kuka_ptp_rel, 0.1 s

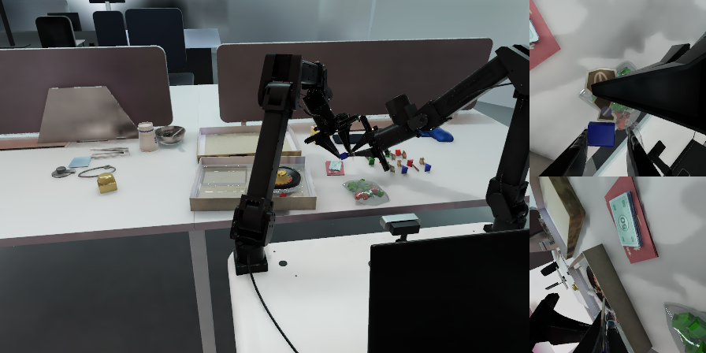R joints 28 91 45 8 -28 83, 326 -33 86, 37 74 -56, -49 -36 -79, 4. L joints -33 124 111 -78 32 4, 305 -1 103, -35 -46 -82, -46 -67 58, 34. Camera -619 366 559, 87 -13 -48, -15 -99 0

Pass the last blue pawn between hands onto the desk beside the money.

R: PTP_REL {A1 -0.47, A2 0.23, A3 2.16, A4 -4.47, A5 -0.26, A6 -2.59}
R: GRIP(0.0)
L: PTP_REL {A1 0.76, A2 -1.04, A3 -0.55, A4 -1.26, A5 -1.07, A6 3.08}
L: GRIP(35.1)
